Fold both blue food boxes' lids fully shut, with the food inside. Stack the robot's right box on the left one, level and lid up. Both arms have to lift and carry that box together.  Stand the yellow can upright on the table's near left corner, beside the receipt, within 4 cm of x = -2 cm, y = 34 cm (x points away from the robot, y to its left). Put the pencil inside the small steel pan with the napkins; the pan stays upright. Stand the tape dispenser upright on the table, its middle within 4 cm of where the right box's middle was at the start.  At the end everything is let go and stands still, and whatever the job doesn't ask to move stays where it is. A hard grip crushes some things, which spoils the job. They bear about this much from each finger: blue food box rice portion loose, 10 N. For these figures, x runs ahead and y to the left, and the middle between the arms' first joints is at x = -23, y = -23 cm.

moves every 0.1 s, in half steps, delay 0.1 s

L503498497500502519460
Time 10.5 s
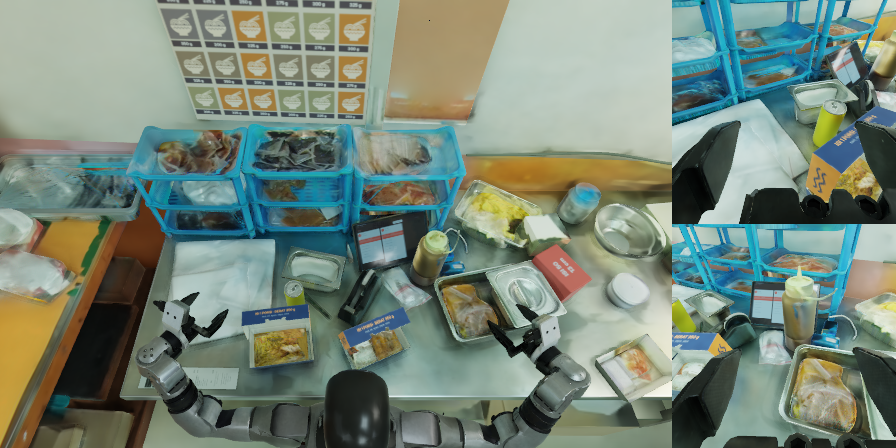C556 R594719335456527586589505544081e589731274 L427722345551526582586497448082e427735283

L506496494498506537460
L511496494496508558460
L514494497497512566460
L516504509492514570463e503460490
L520512521488516570478e505452496
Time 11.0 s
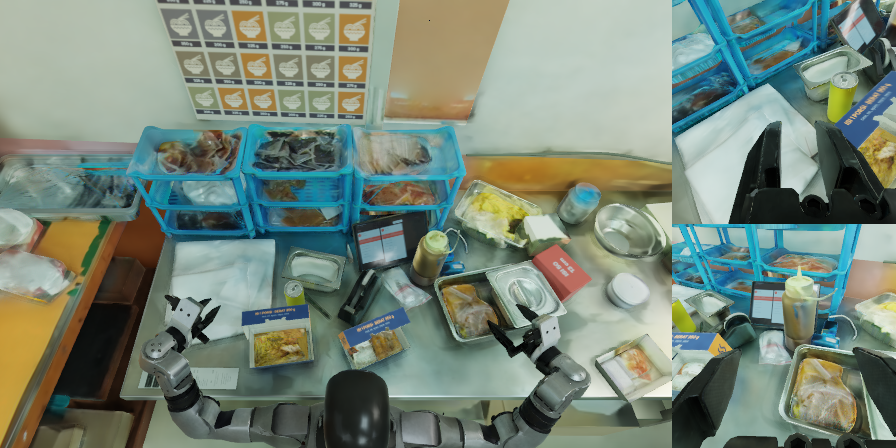C556 R594719335456527586589505544081e589731274 L428723344541548577578525443004e428730283

L527526537482522565500
L535530547482528559500
L539562554472534549500
L542582555467538541500
L546594543466544524500
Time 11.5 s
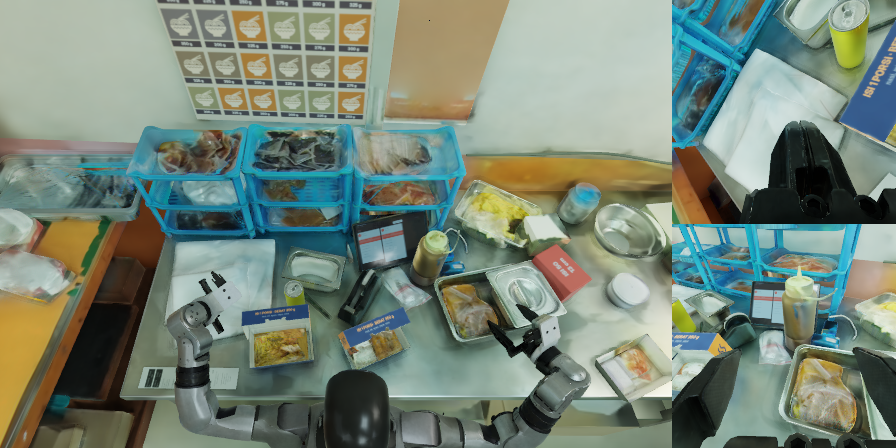C556 R594719335456527586589505544081e589731274 L436734354526578556547541421000e431719288

L549596534468548513500
L548588516474546498500
L549574507480544490500
L530534502492526488500
L515502508501512491500
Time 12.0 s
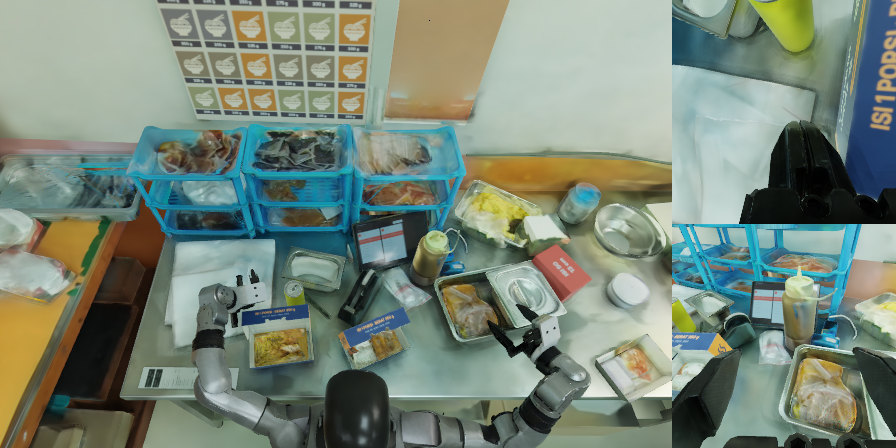C556 R594719335456527586589505544081e589731274 L446756356535591524515520403000e437714298

L501482508509500495500
L498486507505498496500
L497488505505498496500
L496490506505498496500
L499490504
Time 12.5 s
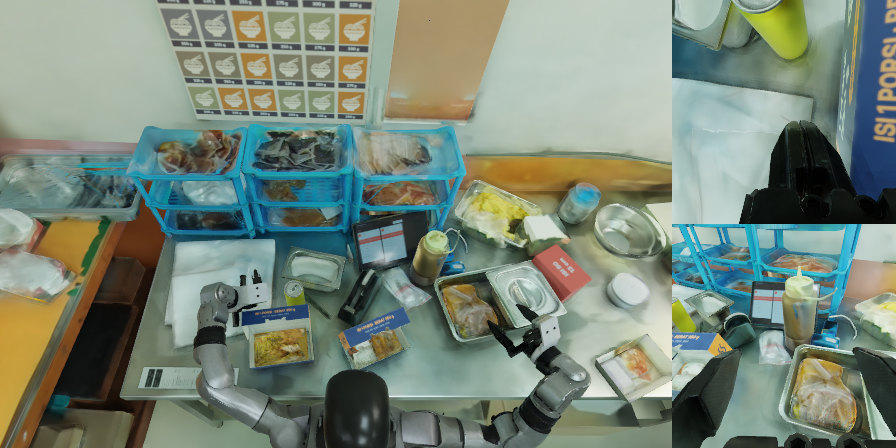C556 R594719335456527586589505544081e589731274 L446755356537589525514521403000e438714299

L499494503
L501496502
L501496502
hold
hold
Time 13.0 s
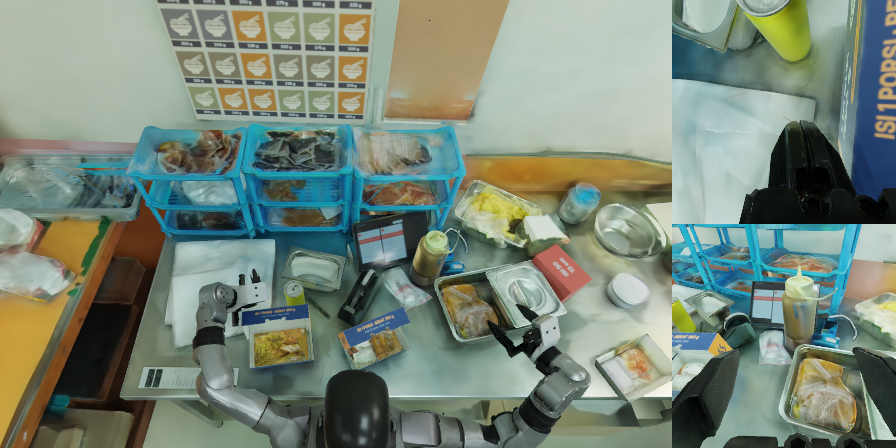C556 R594719335456527586589505544081e589731274 L446754357538589526515522404000e437714298

hold
hold
L506500481496502499500
L511498463493506498500
L515504438492510501500
L514512423491514503500
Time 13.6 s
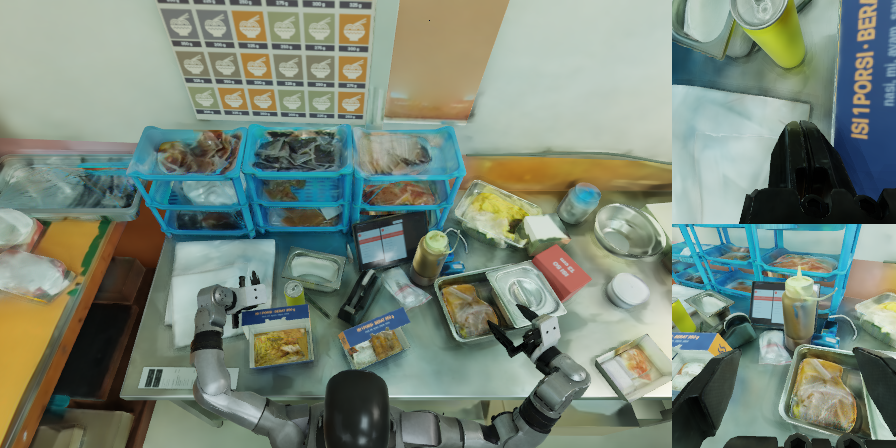C556 R594719335456527586589505544081e589731274 L447752352542587525513522403000e434716294

L513524413496516506500
L514530411499518509500
L512540418504520511500
L512546428506520513500
L509552440506520513500
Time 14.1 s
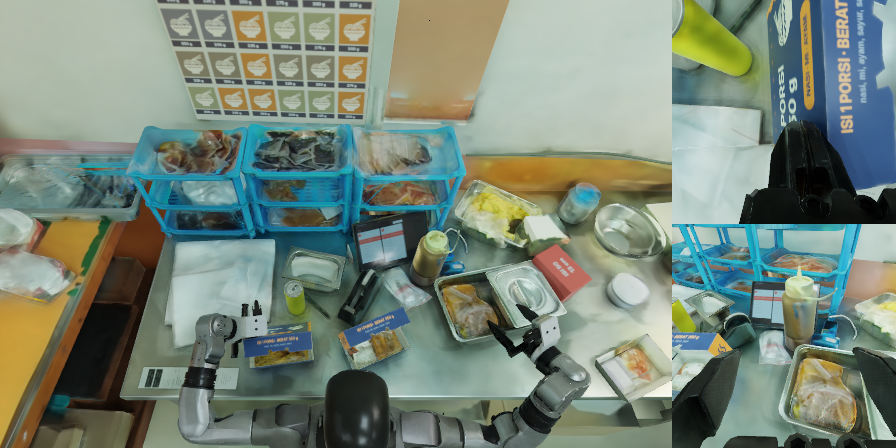C556 R594719335456527586589505544081e589731274 L450758334545587521503522403000e428727280

L507554447506520511500
L506536468503516509500e502504468
L504518486503508508500e501490485
L504504499502504506500
L505496503
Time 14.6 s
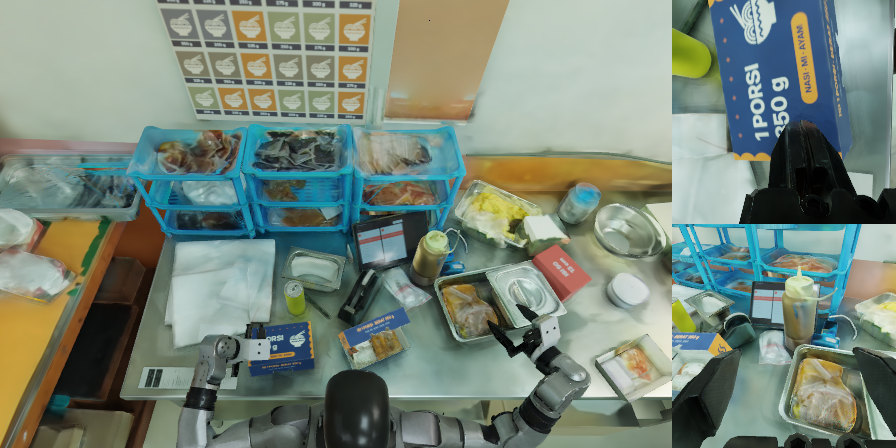C556 R594719335456527586589505544081e589731274 L450765328542588520495524403000e427732273

hold
hold
hold
hold
hold
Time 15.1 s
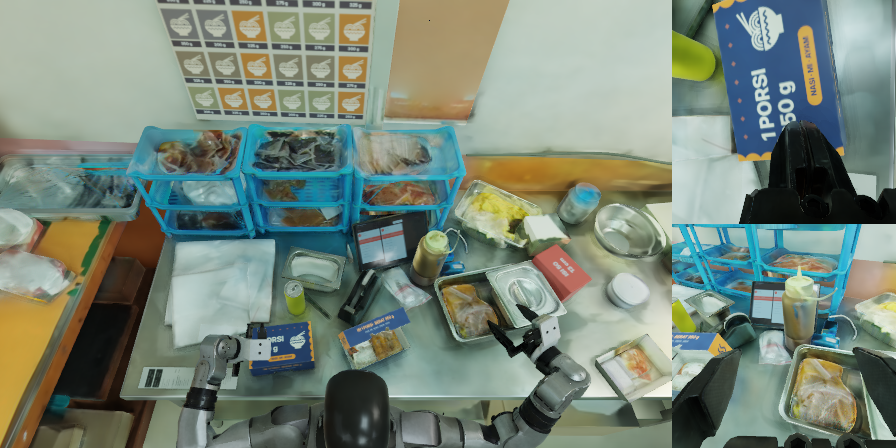C556 R594719335456527586589505544081e589731274 L451765328542588520495525403000e427732272

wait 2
L503500509504488488540
L506500519509478476540
L512500530512464460540
L514502535513458451540
L514498542512454447539
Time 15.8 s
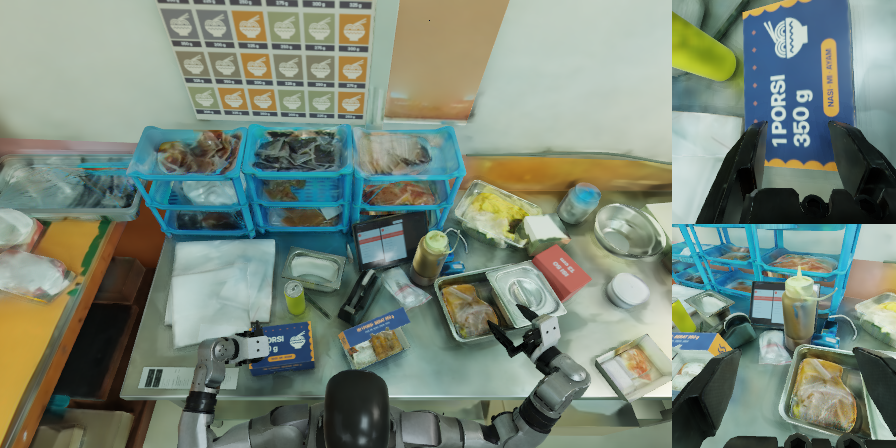C556 R594719335456527586589505544081e589731274 L453765332553577535516531406057e428735271

L515494545511456446525
L518488553511456446509
L521486556509456444500
L523482562504458442500
L528480564501462441500
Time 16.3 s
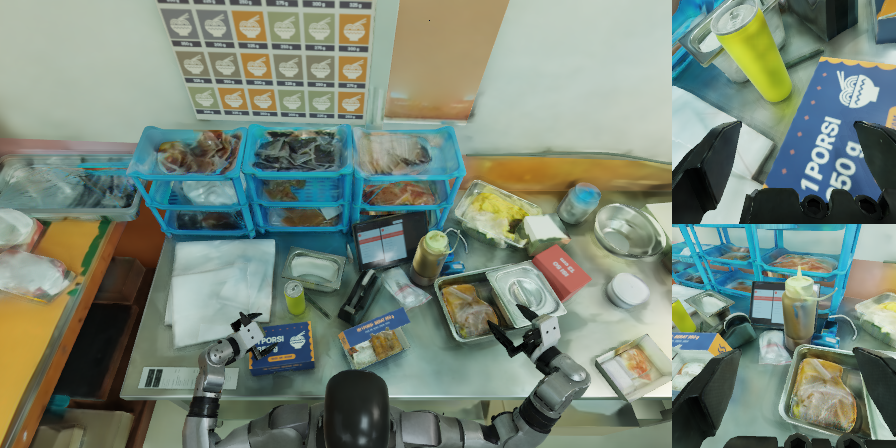C556 R594719335456527586589505544081e589731274 L456760345562549562557526422081e428741272

L529478568494464439500
L530480570485466437500
L521494544484478459500
L511508515487490481500
L504512499492498496500
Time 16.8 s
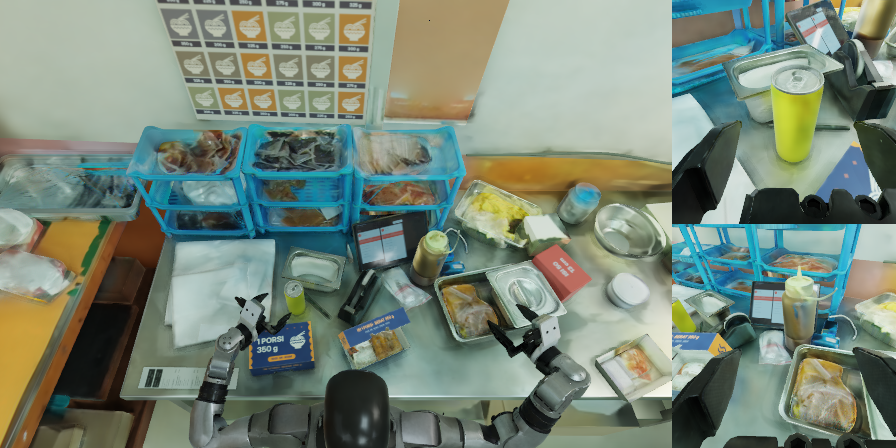C556 R594719335456527586589505544081e589731274 L461756357561529573577499436081e429745279

L504504499
L506502498
L504500501
L504498501
hold
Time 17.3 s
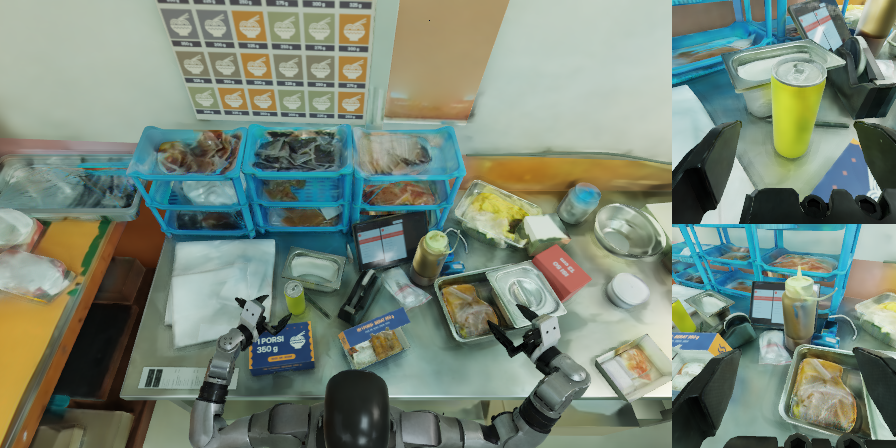C556 R594719335456527586589505544081e589731274 L462756357562530573577498436081e429746279

hold
hold
L512512511500498500494
L522522522500494500494
L535536535500490500500
L539546540498488501500
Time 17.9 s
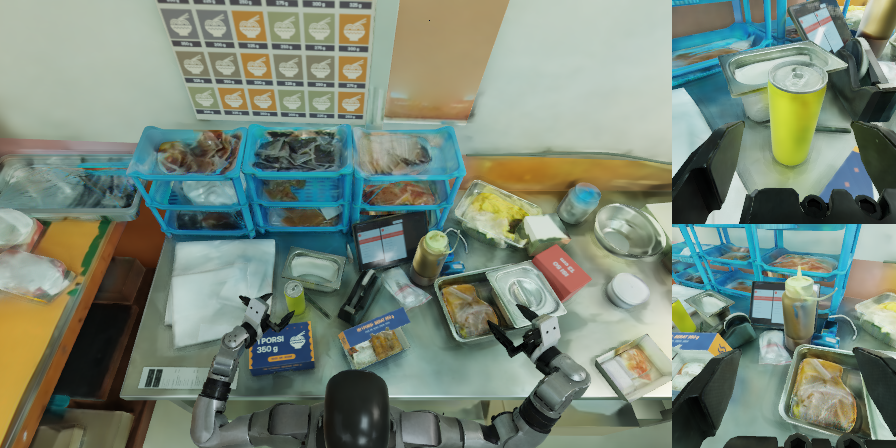C556 R594719335456527586589505544081e589731274 L465758361560529575578498438076e429747282

L536548538496490501500
L533546535497492503500
L524540534495494504500
L524532532
L511522521
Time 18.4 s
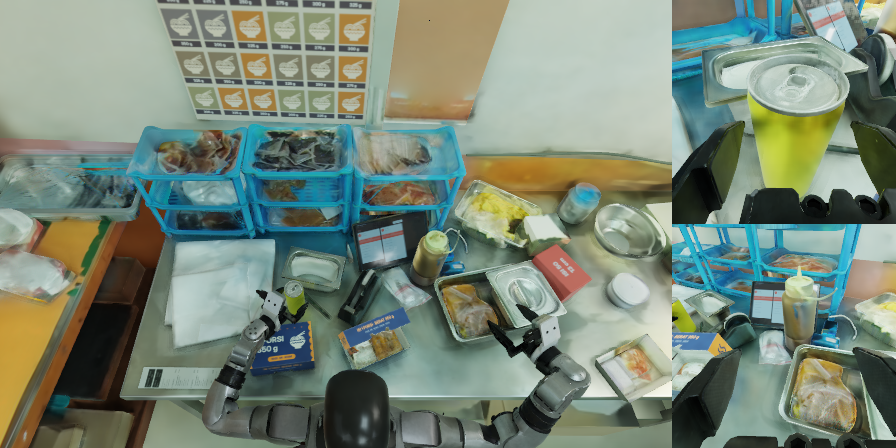C556 R594719335456527586589505544081e589731274 L473765369557530577581498441076e432752290

L505516509
L499508503
hold
hold
hold
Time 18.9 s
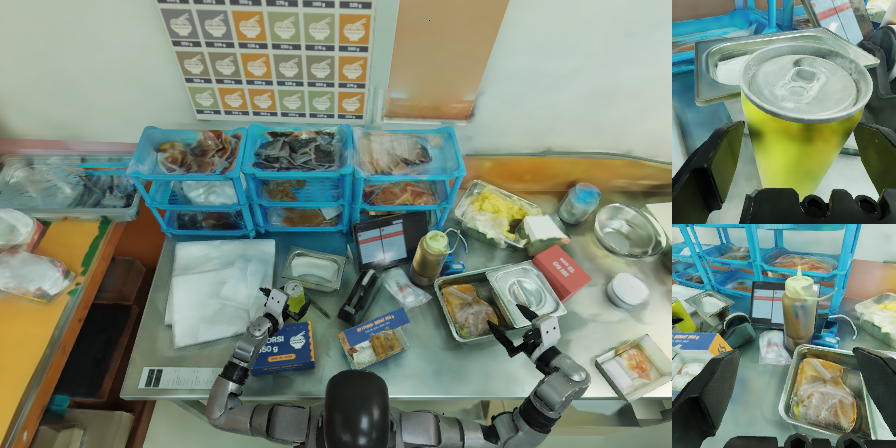C556 R594719335456527586589505544081e589731274 L473767370556531577581498442076e433753292

hold
hold
L500498500502500499463
L500498500502500499463
L500498500500500500475
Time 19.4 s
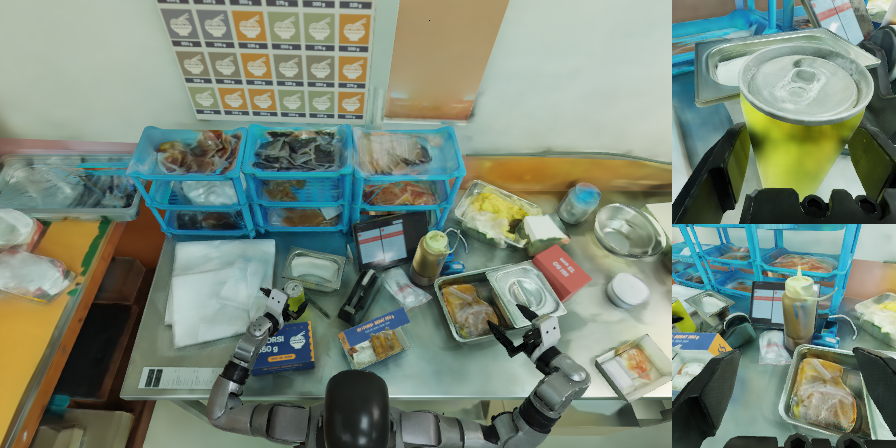C556 R594719335456527586589505544081e589731274 L473767370555531577582498442053e433754292

L502500499500500500487
L502500499500500500487
L502498499500500500487
hold
hold
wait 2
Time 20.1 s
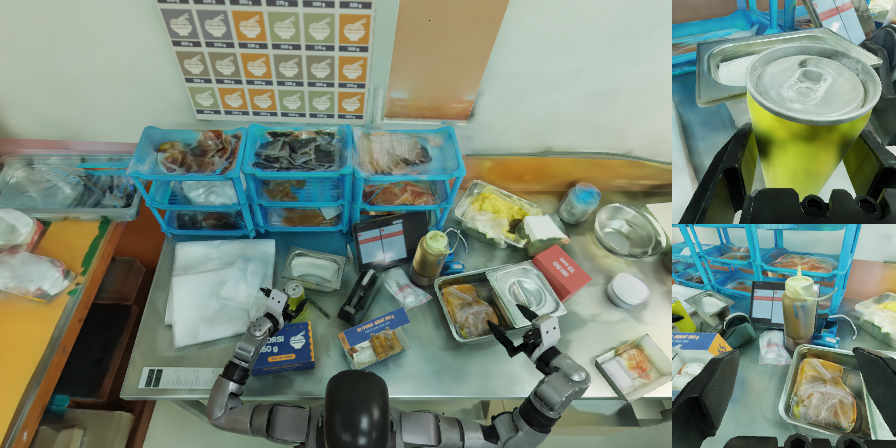C556 R594719335456527586589505544081e589731274 L473767370555531577582499442053e433753292

L492480503504498499490
L486460503506496498490
L451452506506482498490
L422448507508472497490
L389458504506462498490
L375458498506460498490
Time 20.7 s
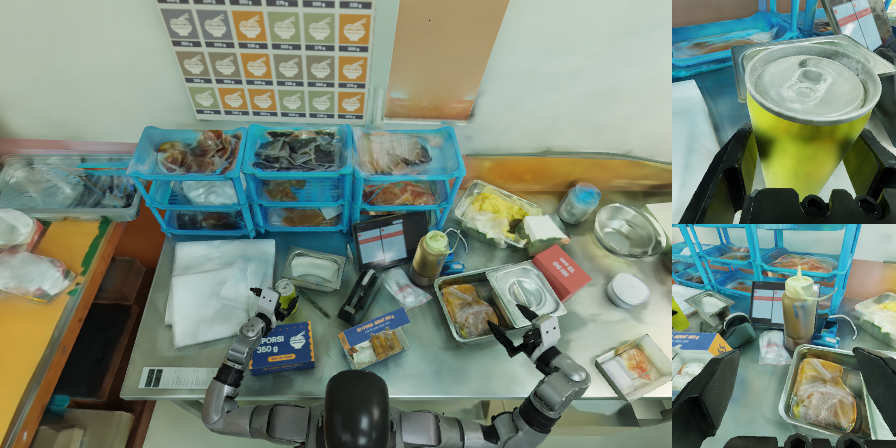C556 R594719335456527586589505544081e589731274 L462763370545533583588498453053e431750288

L364458491508460499490
L362458486510462499490
L364460479511466501490
L366456473513468500490
L365460470511468502490
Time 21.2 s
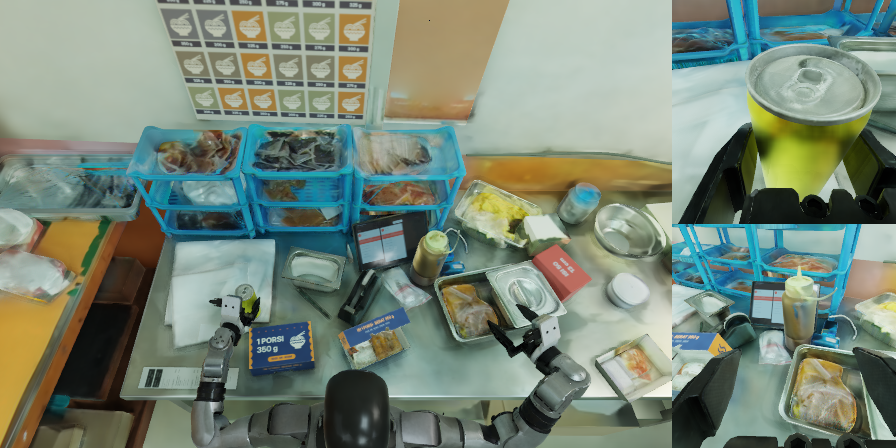C556 R594719335456527586589505544081e589731274 L434760364521533592598497479053e429747278

L364466466510466503490
L363470462510466503490
L363474458507466502490
L363478456508466504490
L364482453506466504490
